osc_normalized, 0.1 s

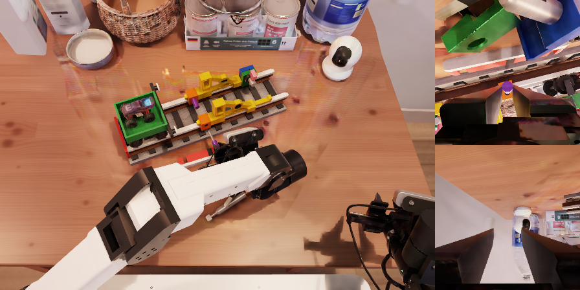R 213 -336 149, 80 -14 -58, 18 98 0, 31. L 359 -20 53, 69 48 -55, -41 88 25, 12. Camera 3 -4 784, 45 -2 -90, 2 -100 3

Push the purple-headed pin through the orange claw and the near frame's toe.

[0.000, 0.000, 0.000, 0.000, 0.000, 0.000, 0.30, 0.002, 0.000, -0.001, -0.002, -0.005, 0.001, 1.00]
